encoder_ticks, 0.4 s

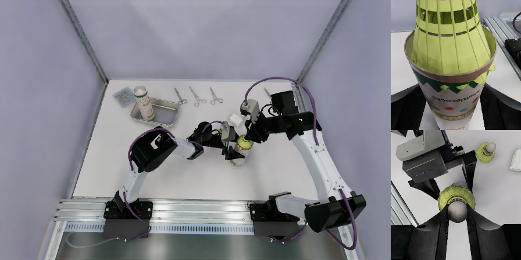R joints 13 69 76 -64 -31 -38, 241 -176 249, 33 62 -72, 88 -48 -1, 21. L joints -51 124 63 61 48 0, 239 -180 131, -15 -99 1, -99 15 -1, 64. Camera -171 16 963, 52 1 -86, 1 -100 -1
2199,2833,2911,1323,1692,1615,21,1469,3456,2768,2742,2598,2052,64

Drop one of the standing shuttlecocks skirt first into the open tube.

2199,2818,2860,1359,1692,1615,56,1472,3451,2769,2718,2600,2047,50
